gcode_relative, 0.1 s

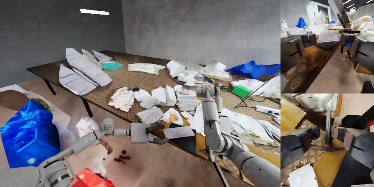R 323 -516 50, -55 -1 -83, -2 100 0, 62. L 502 -210 65, 7 -99 -13, -99 -6 -13, 77. Base. Camera 57 1 771, 82 -1 -58, -1 -100 0

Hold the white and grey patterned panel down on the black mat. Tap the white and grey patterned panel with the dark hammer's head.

T1 G91 G1 X-2.1 Y2.2 Z-4.4 A0.0 B0.1 C0.5 S50.0
T2 G91 G1 X0.0 Y0.0 Z0.0 A0.0 B0.0 C0.0 S73.1
